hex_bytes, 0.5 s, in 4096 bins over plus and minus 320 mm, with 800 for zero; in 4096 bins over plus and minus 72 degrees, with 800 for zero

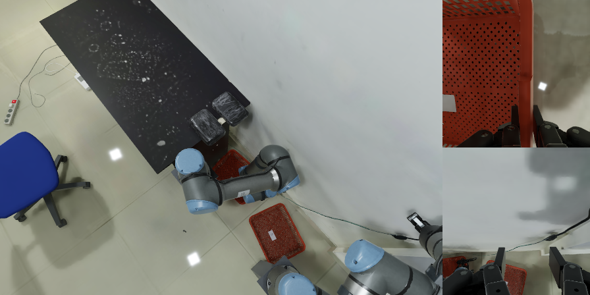R 589 828 53, 36 87 33, 64 3 -77, 47. L 233 1877 354, -19 97 18, 71 26 -65, 15. Camera 1969, 0 94 34, 100 0 0

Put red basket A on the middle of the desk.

8008008008008008007747D07C94FA802801804FFF
